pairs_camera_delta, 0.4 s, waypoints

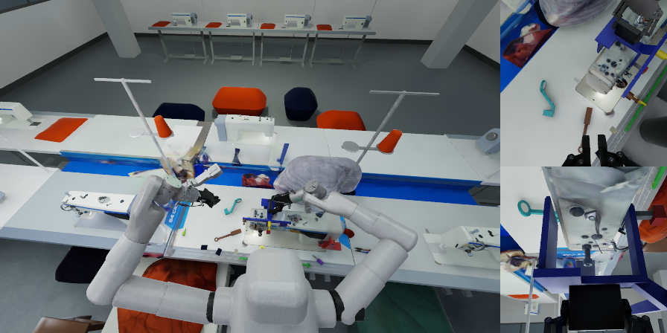R 106 201 964, -70 40 59, -10 76 -64, 56. L -145 143 821, 49 26 83, 56 64 -53, 9. Camera 1210, -1 -64 -77

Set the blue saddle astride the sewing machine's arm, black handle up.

R: position x=+0 y=+17 z=+19 rotation rx=-0.2 ry=+0.0 rz=+0.0 grip=-13 | L: position x=+0 y=+0 z=+0 grip=-1
